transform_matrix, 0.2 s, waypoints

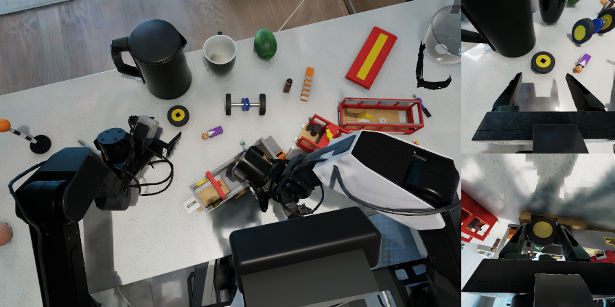R 294 -65 52, 28 0 -96, -36 93 -11, 59. L 476 170 54, 70 -53 -49, -61 -79 -2, 80. Camera 169 52 816, 26 -5 -96, -18 -98 0
right matrix: -0.890 -0.361 0.278 0.294 -0.376 0.926 -0.003 -0.065 -0.256 -0.107 -0.961 0.052; gripper: 0.059
left matrix: 0.377 -0.612 0.695 0.476 -0.315 -0.791 -0.525 0.170 0.871 -0.021 -0.491 0.054; gripper: 0.080

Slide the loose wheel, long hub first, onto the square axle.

right gripper: 0.018
left matrix: 0.315 -0.703 0.637 0.479 -0.324 -0.711 -0.624 0.173 0.892 -0.010 -0.452 0.050
